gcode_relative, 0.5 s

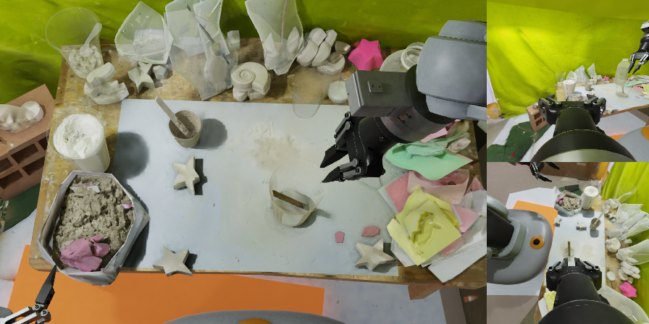R 411 -109 155, -2 36 -93, 100 9 1, 20. L 304 320 135, 93 -26 -25, -27 -96 0, 102. Camera 101 16 961, 38 -1 -93, -2 -100 0

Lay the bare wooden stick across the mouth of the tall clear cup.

T1 G91 G1 X0.8 Y7.7 Z0.4 A-0.4 B0.6 C2.3 S19.7
